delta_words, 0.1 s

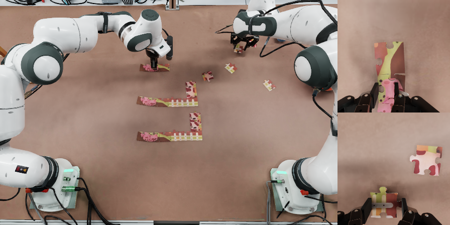R 369 1002 752, 0 100 -1, 98 0 -19, 54. L -90 1024 658, -1 100 -2, 0 -2 -100, 30. Camera 1038, -1 94 35, 100 2 0

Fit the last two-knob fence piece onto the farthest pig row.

R right 1 away 1 tipaway 0 close 12 L up 4 near 18 tipnear 1 tipright 1 open 1
